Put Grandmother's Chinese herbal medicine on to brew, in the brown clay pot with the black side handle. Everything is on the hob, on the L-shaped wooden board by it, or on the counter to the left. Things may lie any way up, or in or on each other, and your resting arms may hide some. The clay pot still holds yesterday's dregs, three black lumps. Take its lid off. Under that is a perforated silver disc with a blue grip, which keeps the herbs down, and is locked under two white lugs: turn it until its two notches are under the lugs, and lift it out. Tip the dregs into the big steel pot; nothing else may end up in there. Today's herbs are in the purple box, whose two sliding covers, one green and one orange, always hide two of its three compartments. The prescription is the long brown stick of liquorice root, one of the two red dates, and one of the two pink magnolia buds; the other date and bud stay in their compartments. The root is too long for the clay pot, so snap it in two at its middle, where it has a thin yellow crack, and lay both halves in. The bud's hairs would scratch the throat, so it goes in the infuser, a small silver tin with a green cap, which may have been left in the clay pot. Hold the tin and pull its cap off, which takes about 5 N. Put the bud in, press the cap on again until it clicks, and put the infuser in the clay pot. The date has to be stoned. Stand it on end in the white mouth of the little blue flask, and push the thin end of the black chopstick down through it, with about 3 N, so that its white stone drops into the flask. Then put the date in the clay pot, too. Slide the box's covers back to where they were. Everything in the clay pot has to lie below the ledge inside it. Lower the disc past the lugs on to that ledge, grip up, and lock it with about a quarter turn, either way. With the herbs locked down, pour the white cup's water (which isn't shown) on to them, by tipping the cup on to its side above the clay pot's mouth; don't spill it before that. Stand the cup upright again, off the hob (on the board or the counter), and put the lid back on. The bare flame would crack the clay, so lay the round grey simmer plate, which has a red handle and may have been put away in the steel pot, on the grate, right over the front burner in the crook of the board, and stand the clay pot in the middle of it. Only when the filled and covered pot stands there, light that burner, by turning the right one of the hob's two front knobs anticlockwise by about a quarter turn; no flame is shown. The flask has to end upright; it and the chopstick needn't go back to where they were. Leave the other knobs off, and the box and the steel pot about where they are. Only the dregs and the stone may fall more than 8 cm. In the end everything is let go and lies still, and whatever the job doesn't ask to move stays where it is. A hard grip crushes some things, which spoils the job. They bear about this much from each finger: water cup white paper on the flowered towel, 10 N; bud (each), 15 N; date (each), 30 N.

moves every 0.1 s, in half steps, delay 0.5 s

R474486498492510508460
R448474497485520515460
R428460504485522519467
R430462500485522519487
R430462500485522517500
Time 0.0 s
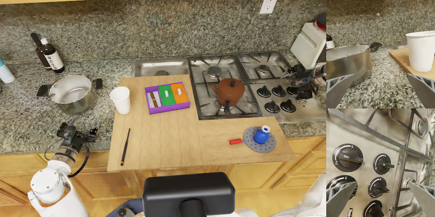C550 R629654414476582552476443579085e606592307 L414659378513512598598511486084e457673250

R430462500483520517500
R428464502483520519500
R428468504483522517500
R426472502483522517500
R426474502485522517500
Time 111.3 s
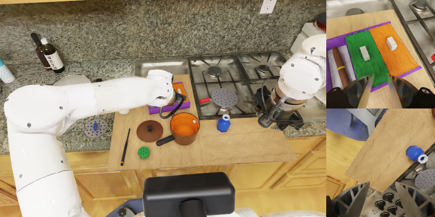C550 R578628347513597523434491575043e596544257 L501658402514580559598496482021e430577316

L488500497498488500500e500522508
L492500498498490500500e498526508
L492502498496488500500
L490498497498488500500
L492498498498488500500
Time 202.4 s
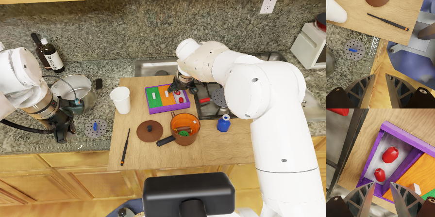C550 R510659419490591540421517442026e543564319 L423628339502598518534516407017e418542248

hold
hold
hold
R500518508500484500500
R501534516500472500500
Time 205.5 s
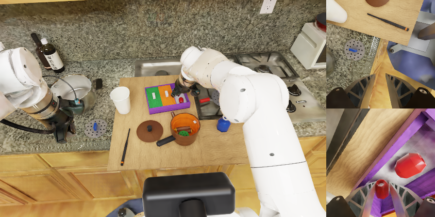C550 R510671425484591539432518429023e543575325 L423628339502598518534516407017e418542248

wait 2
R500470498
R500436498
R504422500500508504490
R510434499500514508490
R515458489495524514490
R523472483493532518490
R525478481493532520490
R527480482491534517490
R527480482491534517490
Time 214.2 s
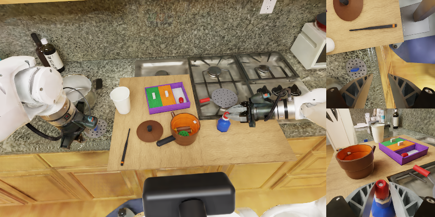C550 R555652374411539523529509595023e612578293 L430636340501598519484519403025e415543251

L524522503502538508500
L524522503502538508500e505496518
L524524501500538508500
L522524501500536508500
L526522504500536506500
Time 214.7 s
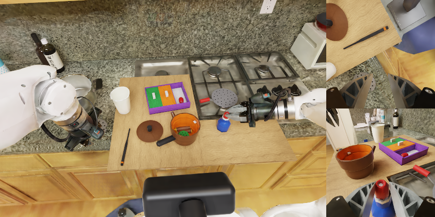C550 R555652374411539523529509595023e612578293 L436642341501598519451517415025e414544255

L526520504500538506500
L526520504502538508500
L528522502502538508500
L528522502500538506500
L526522502500538506500
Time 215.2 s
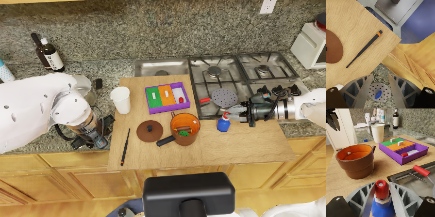C550 R555652374411539523529509595023e612578293 L441648342501598520424513436025e414545259

L526522504502538506500
L526520502500534506500
L522516501500528506500e507500522
L518512501500522504500
L510508499500512502500
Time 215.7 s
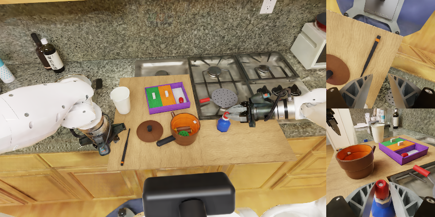C550 R555652374411539523529509595023e612578293 L447653343501598520406508466025e413546265

L510508501500512502500
L512508501500516504500
L514510501500518504500
L514510501502518502500
L510508501500514502500
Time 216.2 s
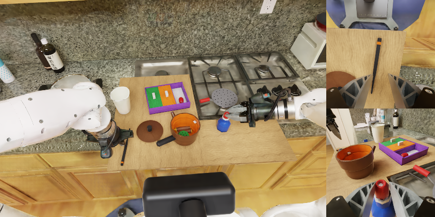C550 R555652374411539523529509595023e612578293 L452657344501598521400503492025e413547270

L506504498498506500500
hold
hold
hold
L504522506
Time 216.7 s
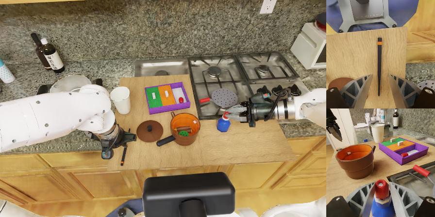C550 R555652374411539523529509595023e612578293 L455659344501598521400500505025e413548273

L503538510
L502536506
L502528506
L502526508
L502524504
L502518504
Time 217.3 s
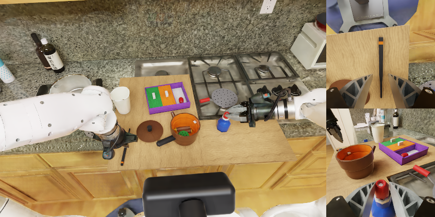C550 R555652374411539523529509595023e612578293 L455662345502598521400500506025e413549275

L502512504
L500512504
L500514504
L500514502
L500512502
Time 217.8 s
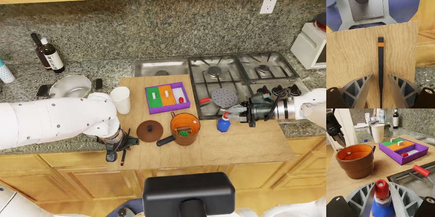C550 R555652374411539523529509595023e612578293 L456669347502598520400500506025e413552281

L500506502
hold
L502500502502500500475
L502500500502502500475
L500500498500502500488
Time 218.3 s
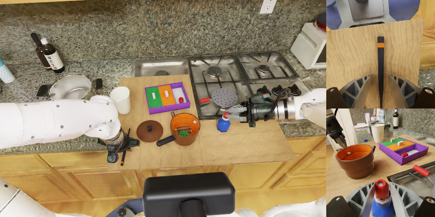C550 R555652374411539523529509595023e612578293 L456672348502598520400500506025e413553283

L500500498500500500494
L500500500500500500494
L500500500500500500494
hold
hold
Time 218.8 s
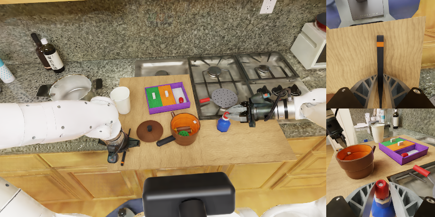C550 R555652374411539523529509595023e612578293 L456672348502598521400500507007e413553283

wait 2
L504470502498498500494
L508442502496496498494
L531436518493488490494
L549450519485482483494
L555456523483478481494
L555460521481478481494
L557462521481478481494
L557462521481478481494
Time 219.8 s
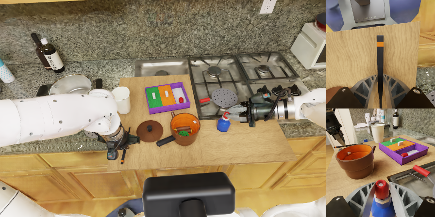C550 R555652374411539523529509595023e612578293 L459664347505599516400504502007e416550282

L557462519481478481494
L555462521481478481494
L555464519479478481494
L553466519479476481494e504522534
L553466519479478481494e492528534
